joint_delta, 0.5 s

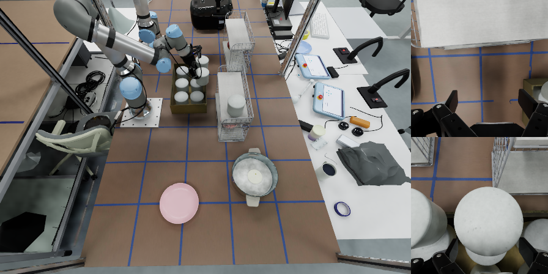R joints 102 -104 140 -148 -93 10, 374 -173 159, 36 1 -93, 2 -100 0, 87. L joints -91 -91 -89 -86 90 0, 518 233 353, 4 0 -100, -3 -100 0, 87. Camera 427 -1134 1008, 0 49 -87, 100 -1 -1

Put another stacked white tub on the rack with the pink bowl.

R498523506471501498501
